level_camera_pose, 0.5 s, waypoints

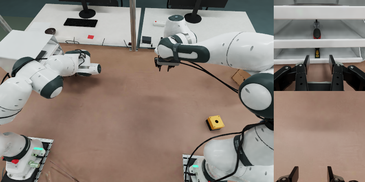R 172 733 633, 0 100 0, -100 0 6, 50. L -612 940 811, -94 28 22, 22 -1 97, 45. Camera 989, 0 84 54, 100 0 0
R543683408500600500400500506050 L347735453406528522522499597045

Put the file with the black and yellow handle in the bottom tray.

L381730446408526529530501595088
